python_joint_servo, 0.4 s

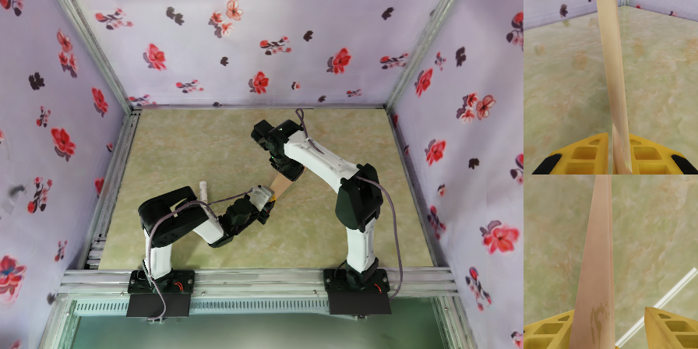R joints 41 112 102 -79 20 84, 323 -101 155, 23 -24 -94, -69 -72 1, 39. L joints -57 109 29 63 -13 -4, 265 -42 76, 70 -66 -28, -69 -72 0, 6. Camera -175 -1 960, 51 -1 -86, -1 -100 0
right.servo_j([0.715, 1.954, 1.786, -1.374, 0.347, 1.465])
right.gripper.move(0.039)
left.servo_j([-0.999, 1.900, 0.509, 1.107, -0.231, -0.068])
left.gripper.move(0.006)

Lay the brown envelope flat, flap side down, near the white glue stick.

right.servo_j([0.722, 2.049, 1.946, -1.448, 0.354, 1.472])
right.gripper.move(0.040)
left.gripper.move(0.000)
